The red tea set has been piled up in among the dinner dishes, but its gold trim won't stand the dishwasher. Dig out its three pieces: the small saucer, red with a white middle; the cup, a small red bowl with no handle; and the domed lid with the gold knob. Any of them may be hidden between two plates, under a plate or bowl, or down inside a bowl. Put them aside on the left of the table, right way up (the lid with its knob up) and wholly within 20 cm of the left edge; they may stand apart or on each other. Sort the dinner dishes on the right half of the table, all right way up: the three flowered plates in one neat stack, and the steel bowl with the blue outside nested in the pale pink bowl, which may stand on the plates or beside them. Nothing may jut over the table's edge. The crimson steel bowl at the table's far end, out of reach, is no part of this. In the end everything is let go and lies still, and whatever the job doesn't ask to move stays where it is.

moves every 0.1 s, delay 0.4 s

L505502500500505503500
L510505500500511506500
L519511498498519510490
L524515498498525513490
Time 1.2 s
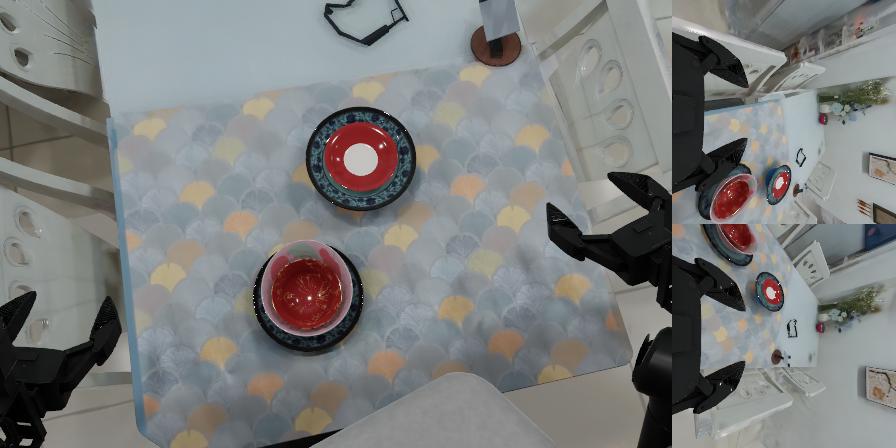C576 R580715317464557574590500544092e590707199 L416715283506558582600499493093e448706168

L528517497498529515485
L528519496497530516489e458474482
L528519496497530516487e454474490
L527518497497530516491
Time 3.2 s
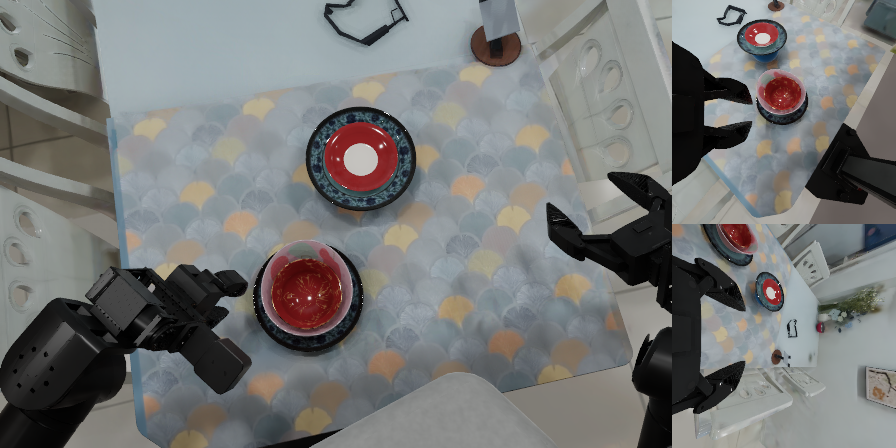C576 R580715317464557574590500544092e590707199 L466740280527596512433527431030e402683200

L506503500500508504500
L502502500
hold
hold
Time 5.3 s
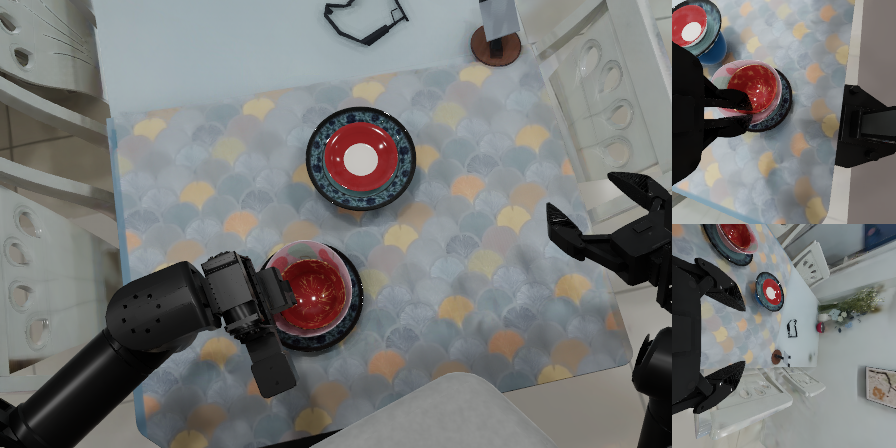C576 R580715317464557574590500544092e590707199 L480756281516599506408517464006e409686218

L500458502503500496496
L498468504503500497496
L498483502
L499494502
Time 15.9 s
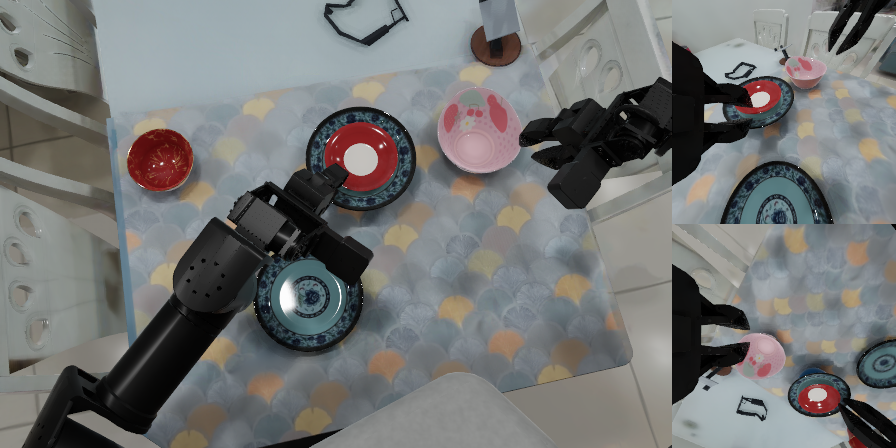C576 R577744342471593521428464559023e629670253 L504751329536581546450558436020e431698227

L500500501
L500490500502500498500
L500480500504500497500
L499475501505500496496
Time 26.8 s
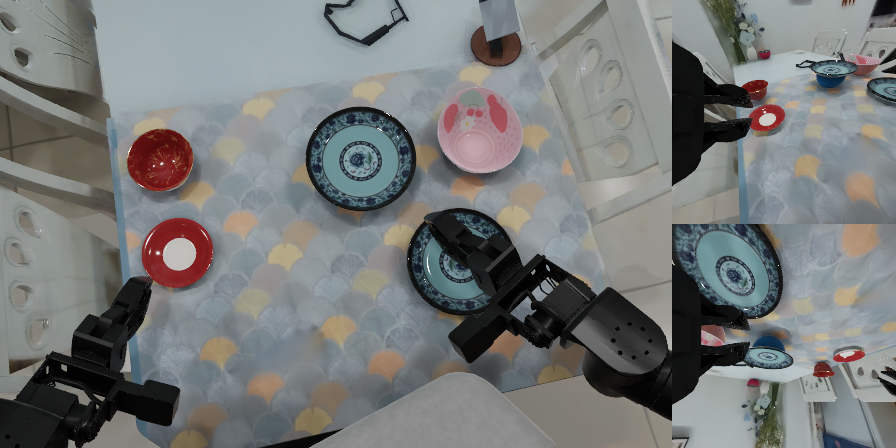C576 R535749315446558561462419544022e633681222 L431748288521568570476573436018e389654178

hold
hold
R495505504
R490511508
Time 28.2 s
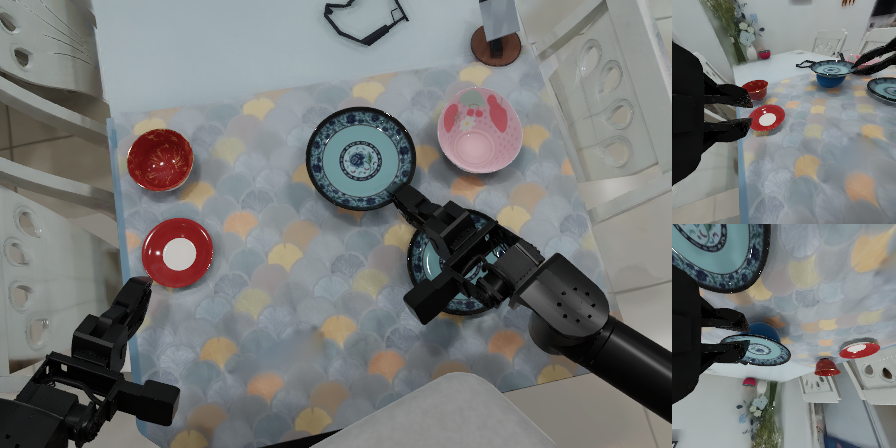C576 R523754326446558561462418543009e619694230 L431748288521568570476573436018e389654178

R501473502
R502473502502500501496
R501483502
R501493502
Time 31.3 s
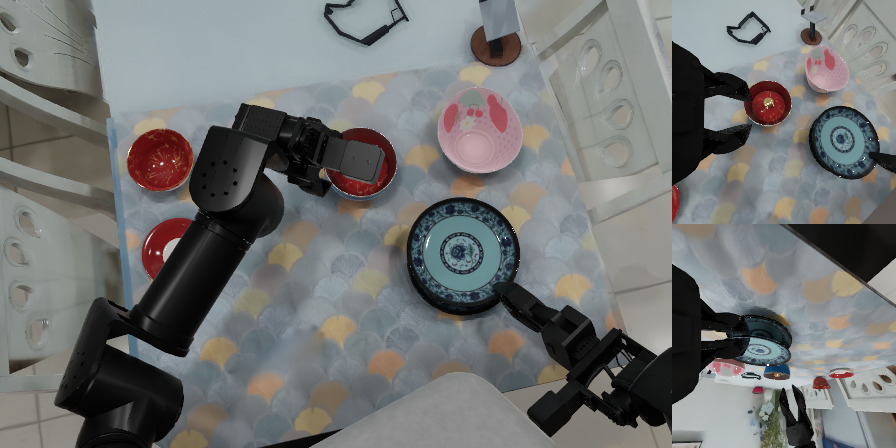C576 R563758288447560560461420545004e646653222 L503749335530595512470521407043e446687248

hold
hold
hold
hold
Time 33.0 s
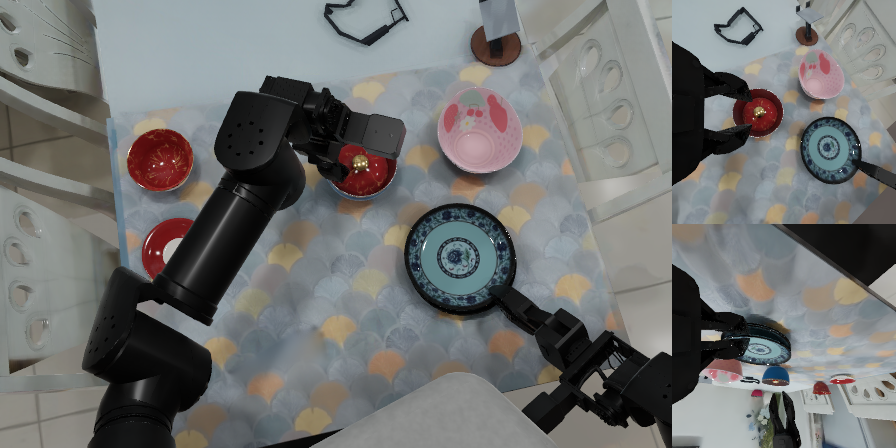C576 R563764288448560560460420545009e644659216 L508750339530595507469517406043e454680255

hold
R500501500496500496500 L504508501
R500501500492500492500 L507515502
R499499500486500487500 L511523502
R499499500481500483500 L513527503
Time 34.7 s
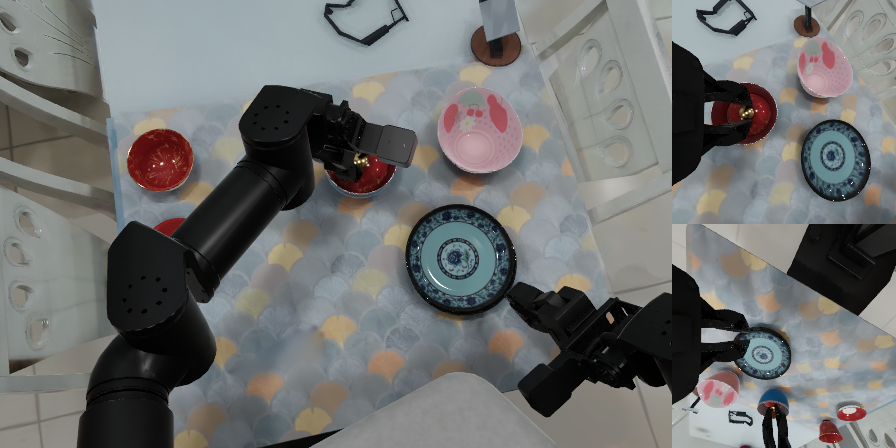C576 R568751283469588535442453567012e640628249 L513761341530595508469517407026e458669262

L503475502
R502501499 L502487501
R502501499 L502494501
L501498500
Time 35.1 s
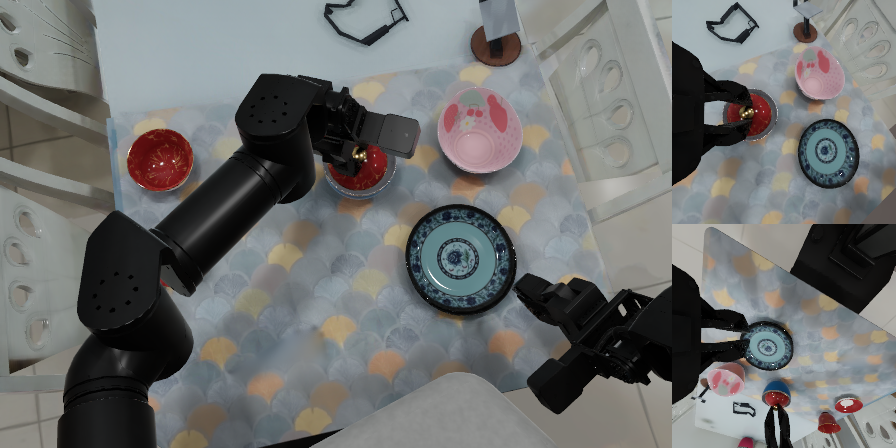C576 R568745285469588535442453566012e638619250 L512751340529596507468516406026e453666263

hold
L502499500
L502499500
hold
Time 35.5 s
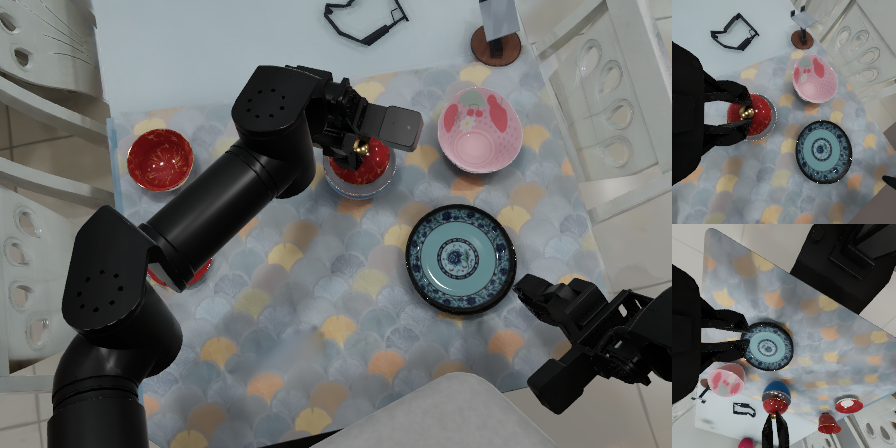C576 R568745284469588535442453566012e638619250 L513747341529595507468517407026e450664264

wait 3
L494496492
L486492485
L472491471
L462491459
L456494452
L456496451499500499490
L455499450
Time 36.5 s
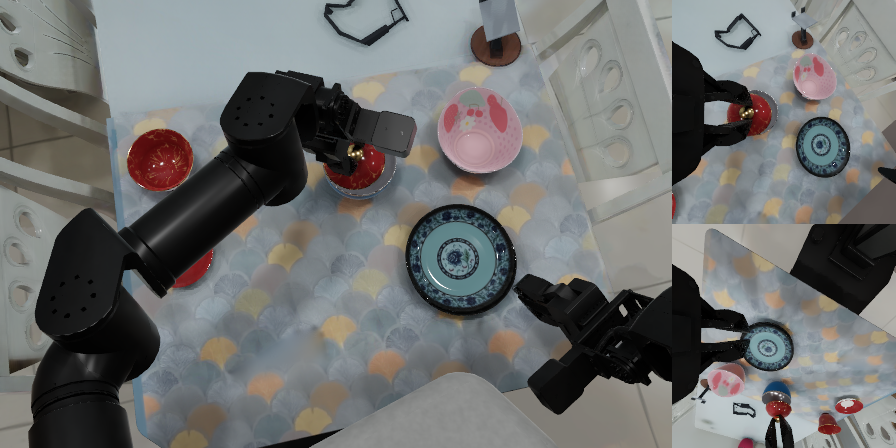C576 R568745284469588535442453566012e638619250 L509744336530595507469517407026e442664261

L454500450
R491501507501500496500 L454501450
R483502515502500493500 L454501450
R460501525503500492505 L454502450499500500490
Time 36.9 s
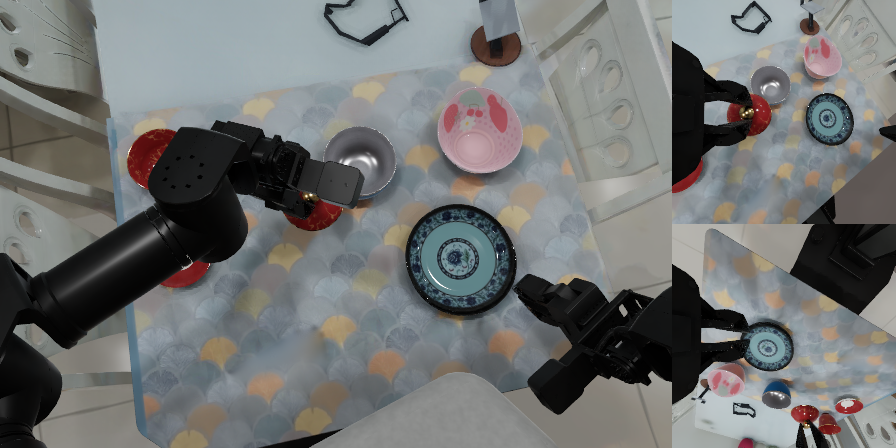C576 R568745284469588535442453566012e639620250 L492741318530595507469516406026e418665249

R451504533503501487505 L455503450
R436506542504500482508e404539608 L455509451e474486443
R413508546504498480506e376544609 L455514451499500500490e479484443
R397509544503498482507e360543589 L458526453
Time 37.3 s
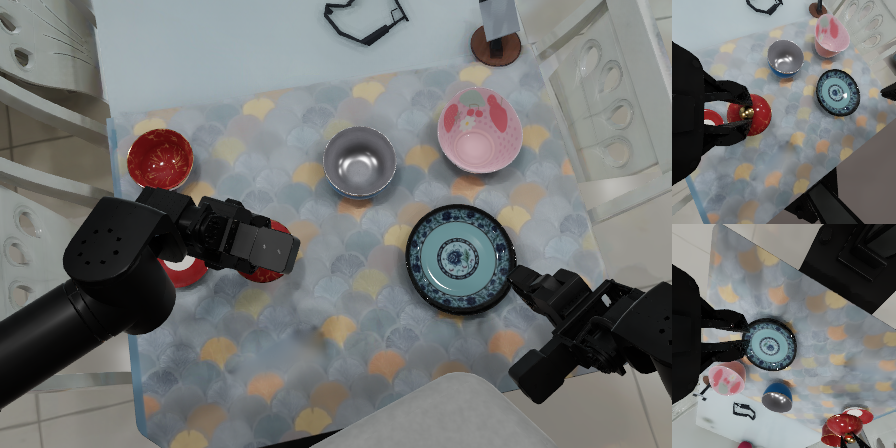C576 R566746289477590537437457565012e637628253 L473741298530595506469516406026e399662229

R395509538503498484505e363531557 L460535457
R418506537504498485507e386514525 L471544466
R443505540505500484505 L480547476497500501490
R462502533504500488505 L492536487
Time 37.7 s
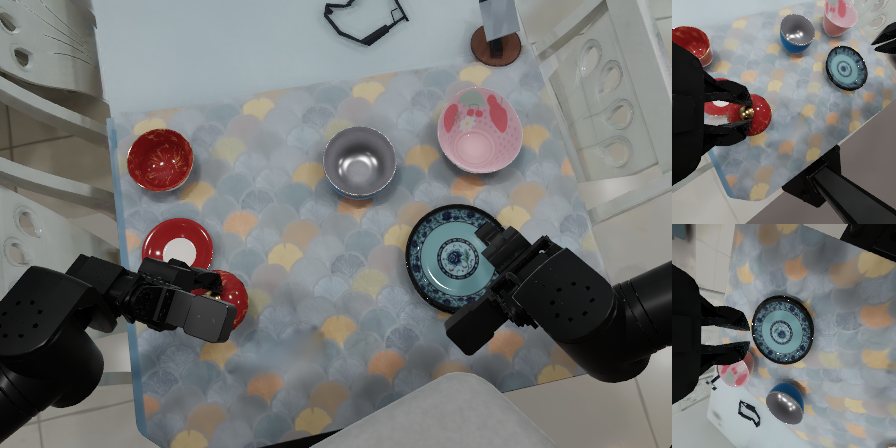C576 R555747307503591542429472565020e613636278 L455745279531595506469516407026e389656208

R473501524503500492500 L498525493
R491501513502501495500 L501512497499500499518
R496500505 L501506497499500499518
Re506507500 L500502499500500500516
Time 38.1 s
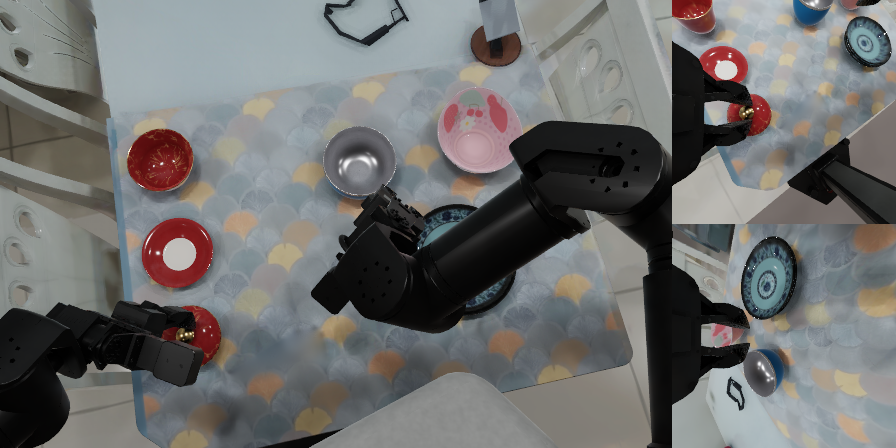C576 R524750322522586546423487562027e568643292 L444761268530595505469515406026e387655200

Re506507500 L501502498500500500507
R502502499 L501502498
L500502497
L500501498
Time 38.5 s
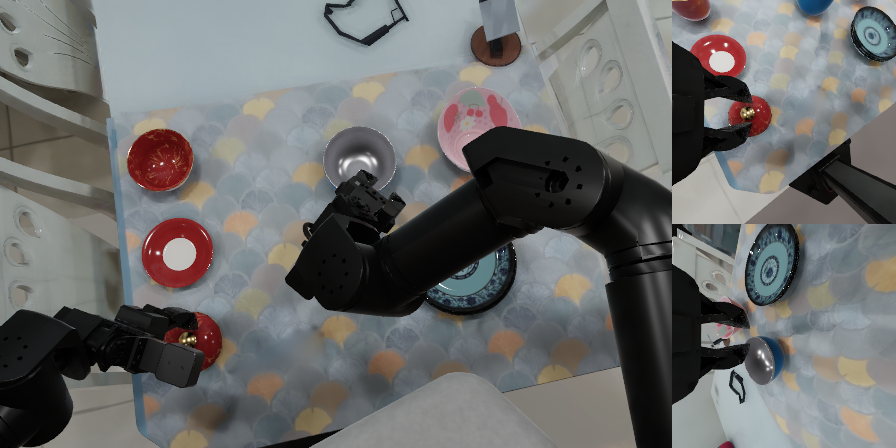C576 R519750327527583548422490562029e558643291 L444765268531595505469515406039e388657201

hold
hold
hold
hold
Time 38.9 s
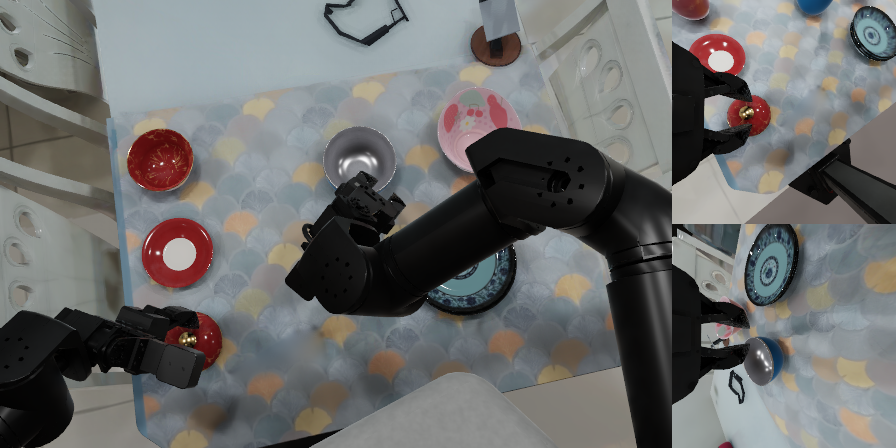C576 R520750327528583548422490562029e559644291 L444766267531595505469515406043e388657201

R501508503 L496489500
R503514507 L493479499
R506521512 L491460503501500500531
R508526515 L492447506501500500531
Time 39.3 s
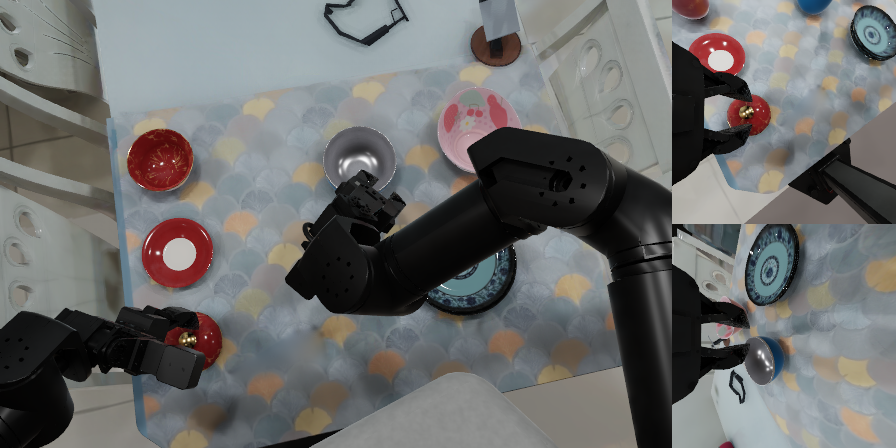C576 R520750327528583548422490562029e560645291 L444766267531595505469515406043e388656200

R508521511e509522497 L494453509502500501540
R507514507e510518497 L496465508502500501527
R504509503499501500470 L498482504501500500516
R501503501500500500470 L498493504501500500506
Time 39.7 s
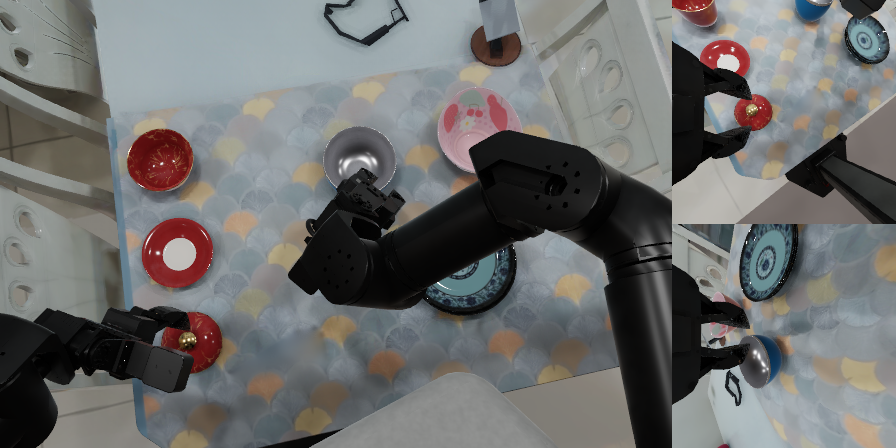C576 R520756330527583548422490562029e560649290 L442755266531595503469513406058e386651197

R500500501500500500480 L499498501
L499498502
R500490501 L499498502
R500480500 L500498502
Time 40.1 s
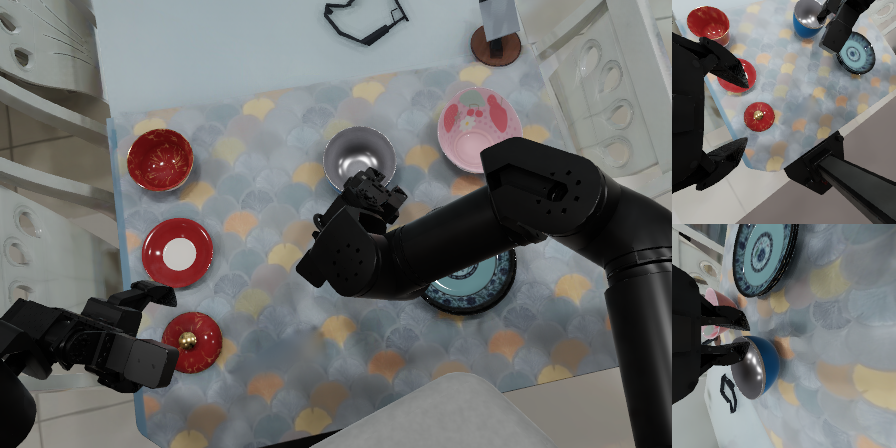C576 R523761333528583548422490562012e563654289 L441744267530595504469514406092e385646194

R499473503e509487504
R498473503e510488504
R499485502
R498493502
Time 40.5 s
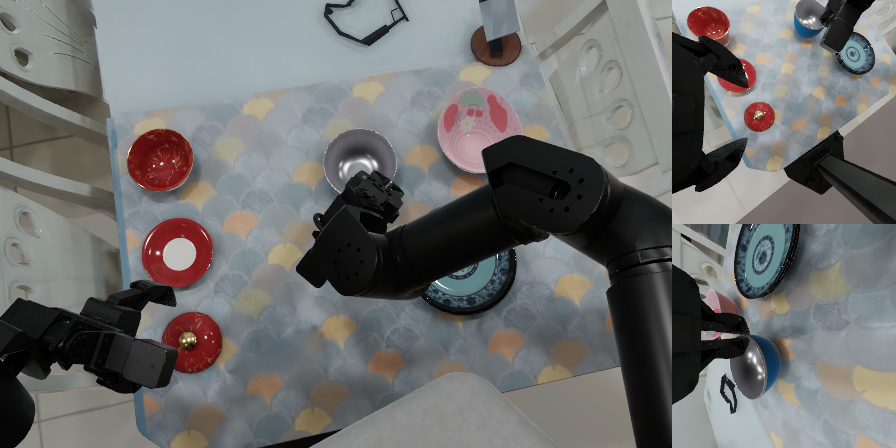C576 R523759332528584547422491562003e563653290 L441744268531595504469514406093e385646194

R499498501
R499498502
R499498502
R499498501
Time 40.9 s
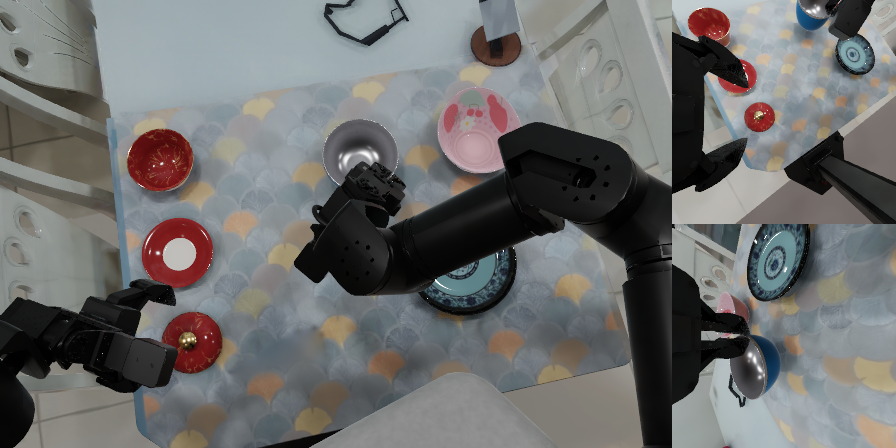C576 R523752332528584547422491562003e566649291 L440744268531595505469515406093e385646194

hold
hold
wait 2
R506492502
R513484503
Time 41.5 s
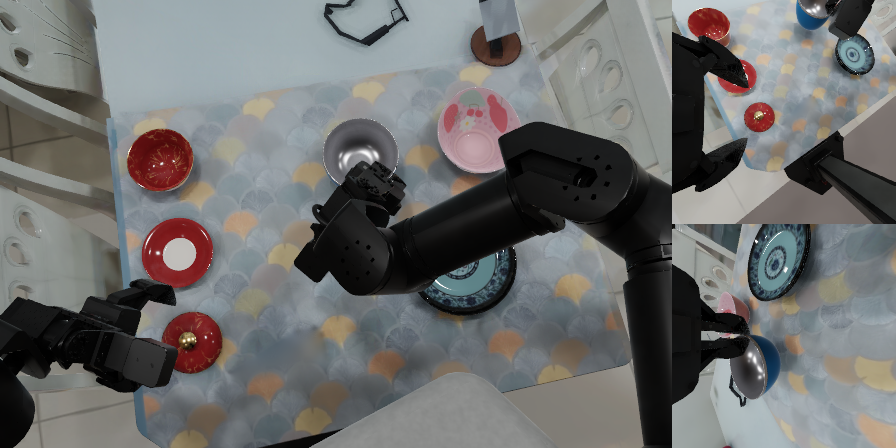C576 R523751333528583548422490562003e567648291 L441744268531595505469515406093e385646194

R527471508
R537463509499500499497
R547462512
R552465513
R559482513499501499497
R560496514
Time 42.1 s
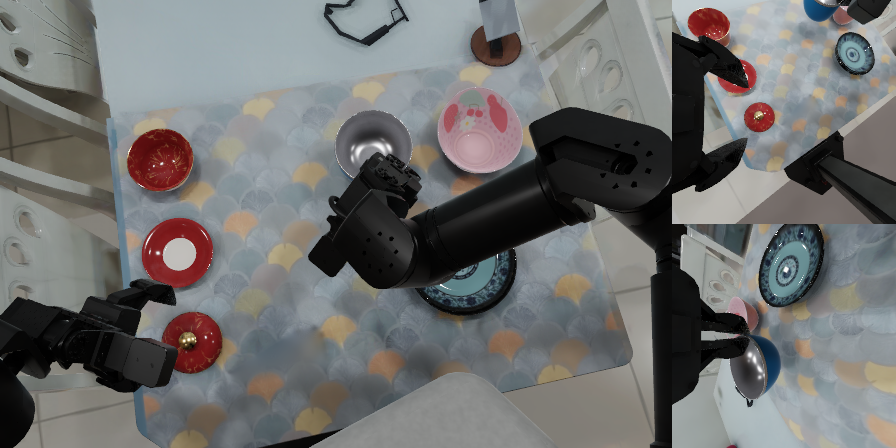C576 R530743334528584547422491562003e575642292 L441744268531595505469515406093e385646194

R561507513
R559511512
R546511508499501499497
R533509506
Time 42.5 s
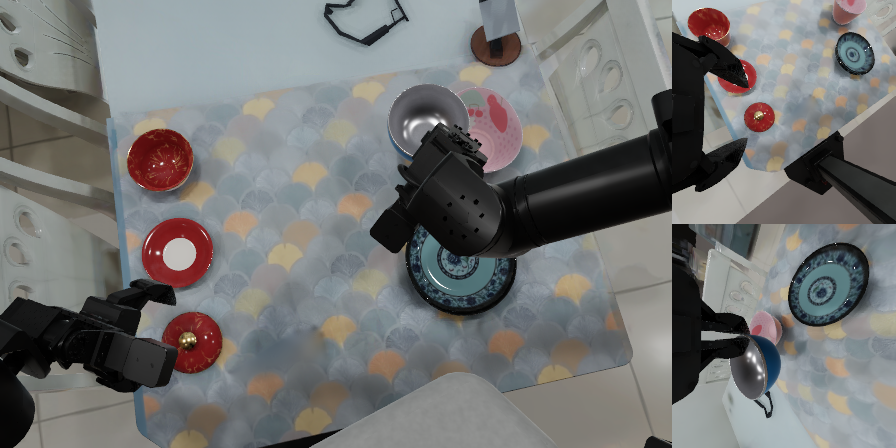C576 R551733339528584546422492562003e594630289 L441744268531595505469515406093e385646194

R515504504e511504494
R507501502e506504497
hold
hold
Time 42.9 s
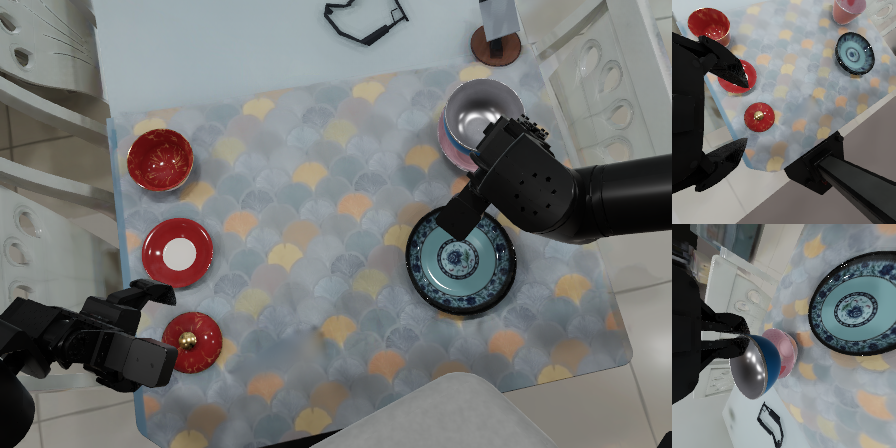C576 R571737343529584545422493562003e608629283 L441744268531595505469515406093e385646194

R502502499
R502502499
hold
hold
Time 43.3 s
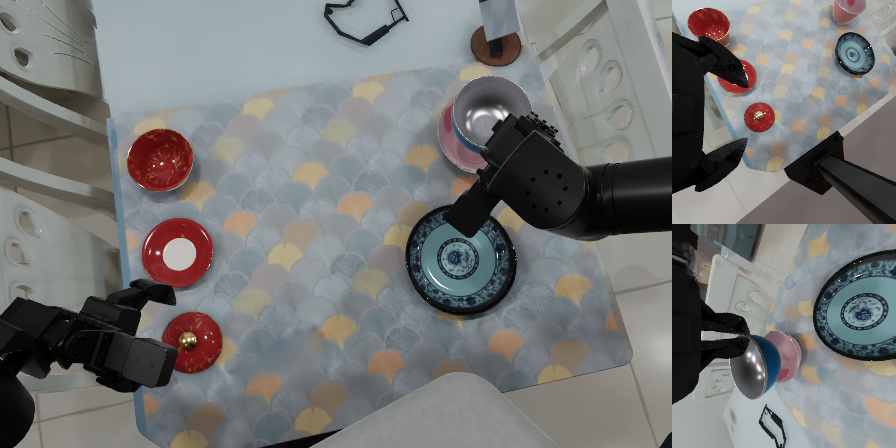C576 R573737344529584545422493562003e610630282 L441744268531595505469515406093e385646194

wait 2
R500511500
R500522499
R498536498
R497545498
R498537497
R498525497
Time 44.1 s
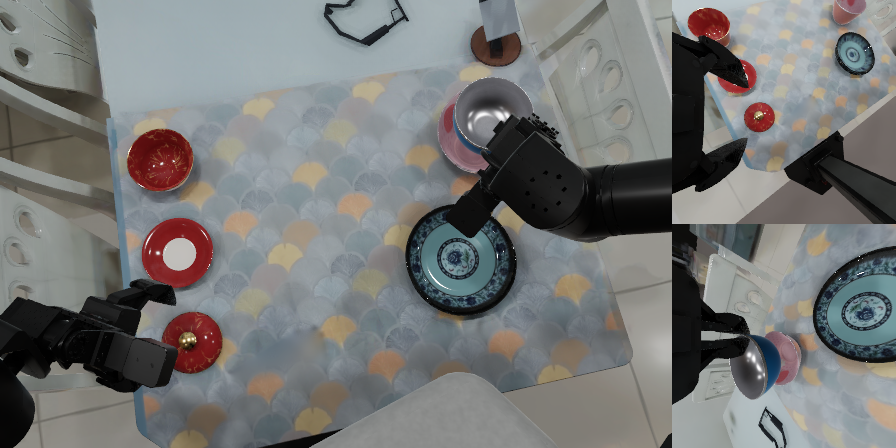C576 R574740344529584545423493563003e610632282 L441744268531595505469515406093e385646194

R497510500499500501514
R497504499499500501509
R498500500500500500507
hold
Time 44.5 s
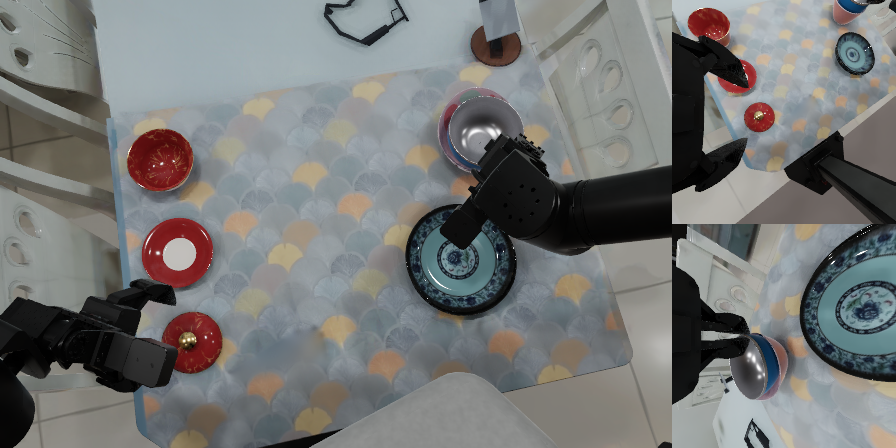C576 R574754344529584545422494563003e606640284 L441744268531595505469515406093e385646194

hold
R499501499
R499501499
hold
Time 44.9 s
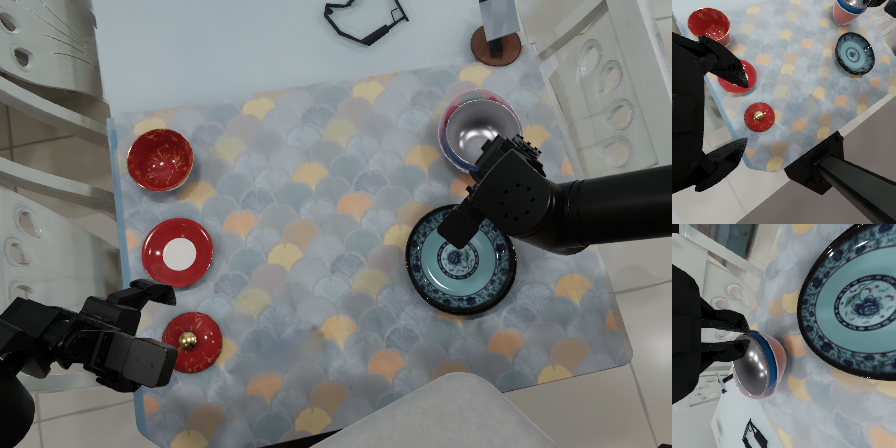C576 R574756344529585545422493563011e605641285 L441744268531595505469515406093e385646194

hold
R497490494
R493480488
R493461494501499501540
R498449499501500501540
R501452505501500501540
R500463506501500501540
R502480504501500501540
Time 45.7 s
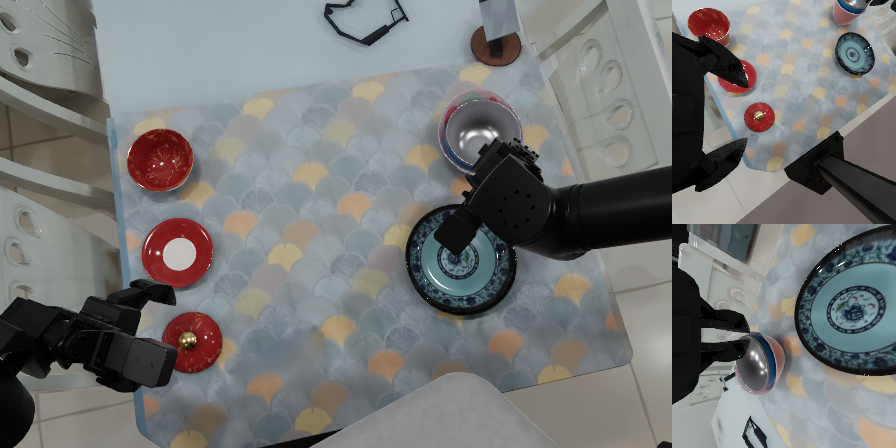C576 R572751340529585544422494563016e606638284 L441744268531595505469515406093e385646194

R500493503501500501530
R501499501500500500517
R500499501500500500506
hold
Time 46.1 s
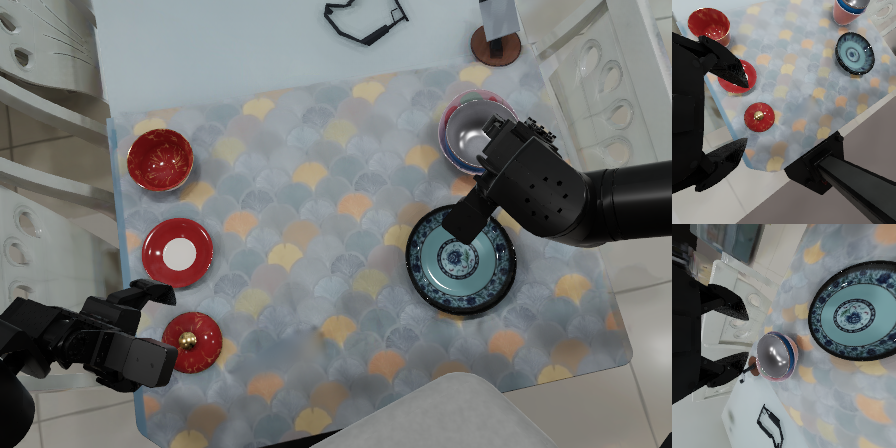C576 R572735341529585544422494562068e611629281 L441744268531595505469515406093e385646194

hold
hold
hold
hold
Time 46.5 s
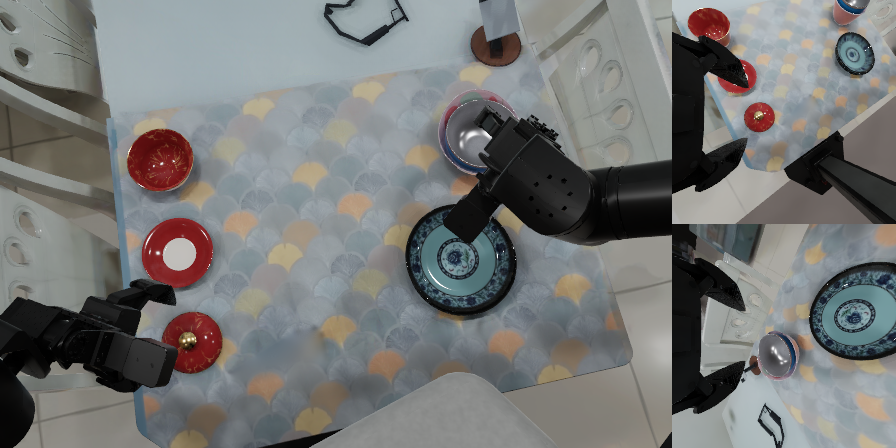C576 R572734341529585544422494562092e611628281 L441744268531595505469515406093e385646194

hold
hold
hold
hold
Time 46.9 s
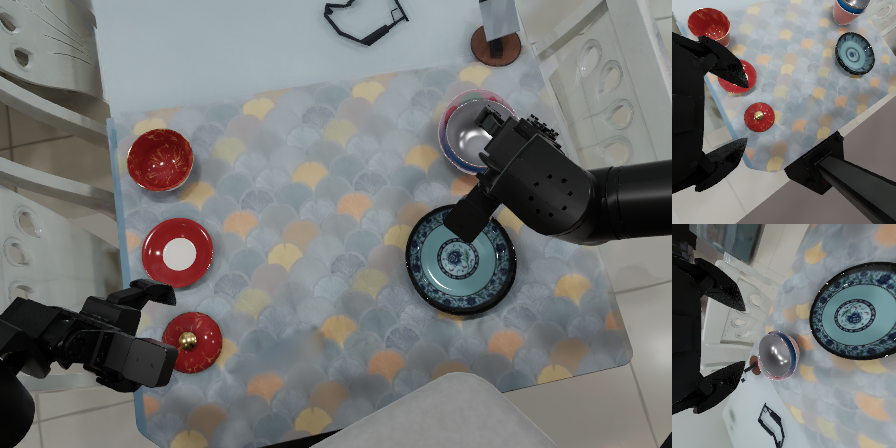C576 R572734341529585544422494562092e611628281 L441744268531595505469515406093e385646194

hold
hold
hold
hold
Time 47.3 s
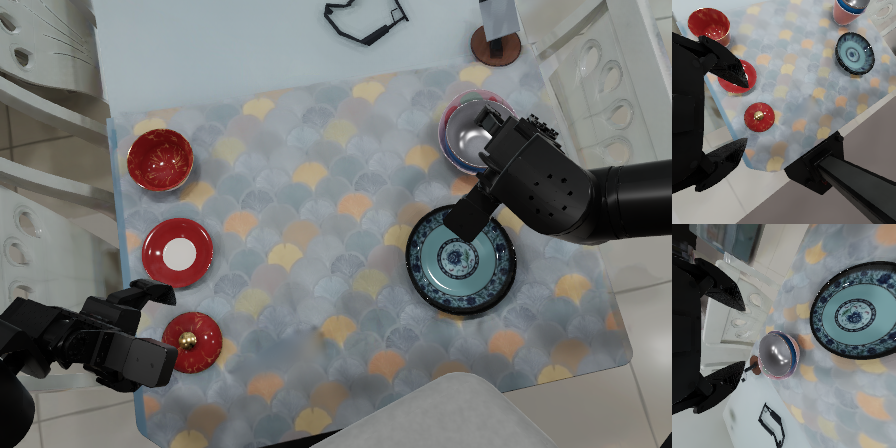C576 R572734341529585544422494562092e611628281 L441744268531595505469515406093e385646194

hold
hold
hold
hold
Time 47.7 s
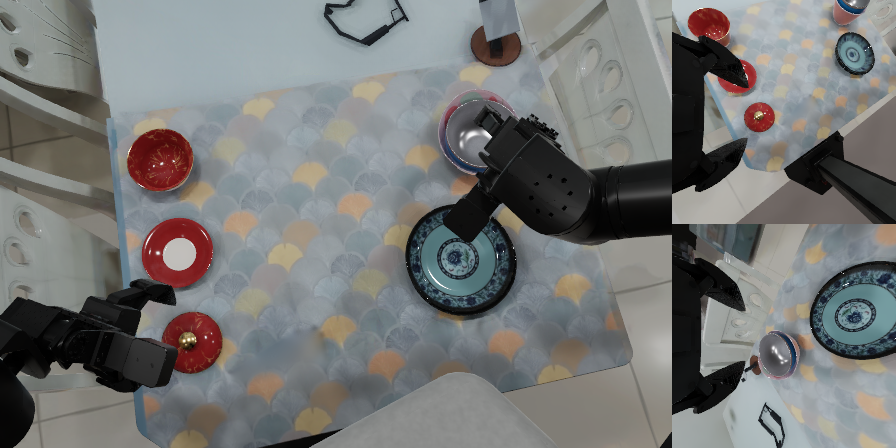C576 R572734341529585544422494562092e611628281 L441744268531595505469515406093e385646194

done
